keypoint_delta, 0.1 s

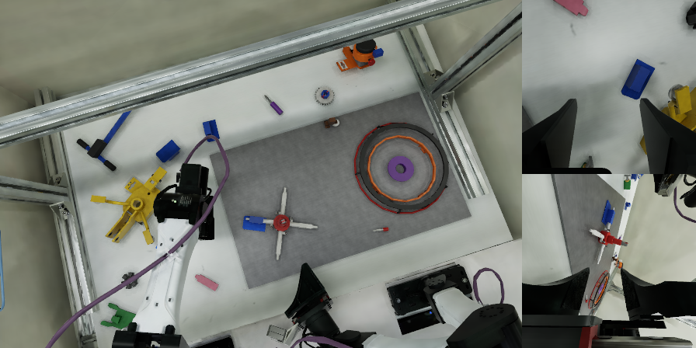R 107 872 -74, -50 40 77, -25 -91 31, 63. L -181 877 19, -25 97 -1, -97 -25 -4, 68. Camera 956, 0 98 19, 100 0 0

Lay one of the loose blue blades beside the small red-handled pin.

R500500500501504499499496501 L495505492498496494480497538
